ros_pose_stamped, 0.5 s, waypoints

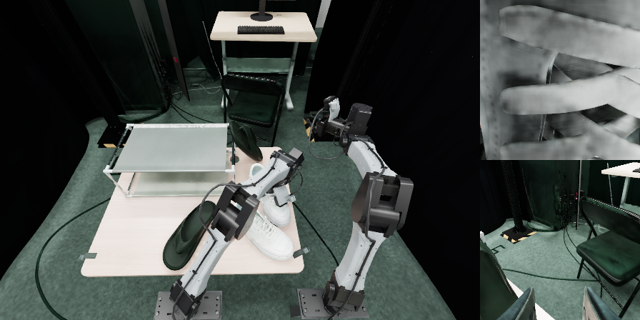R 593 -224 283, 75 64 -16, 65 -76 -1, 35. L 408 -58 63, 28 19 -94, -49 87 2, 97. Camera -52 65 816, 63 -1 -78, -2 -100 0
right_pose: {position: {x: 0.5934, y: -0.2241, z: 0.2831}, orientation: {x: -0.714, y: -0.262, z: -0.608, w: 0.227}}
right_gripper: {position: 0.0345}
left_pose: {position: {x: 0.4081, y: -0.0582, z: 0.0630}, orientation: {x: -0.250, y: 0.953, z: 0.055, w: 0.163}}
left_gripper: {position: 0.0974}

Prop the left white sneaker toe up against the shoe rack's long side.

right_pose: {position: {x: 0.5935, y: -0.2242, z: 0.2831}, orientation: {x: -0.714, y: -0.262, z: -0.608, w: 0.227}}
right_gripper: {position: 0.0340}
left_pose: {position: {x: 0.4074, y: -0.0577, z: 0.0619}, orientation: {x: -0.250, y: 0.953, z: 0.056, w: 0.162}}
left_gripper: {position: 0.0415}
